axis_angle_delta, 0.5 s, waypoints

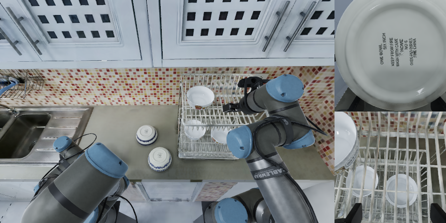R 374 -355 427, 49 2 -87, 3 -100 -1, 88. L 260 439 29, 0 0 -100, 83 56 0, 88. Camera -80 -60 983, 63 2 -78, 1 -100 -2

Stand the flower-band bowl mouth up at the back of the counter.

left position: 0.3 -0.6 2.3; rotation: 0.48 0.86 -0.16 0.1
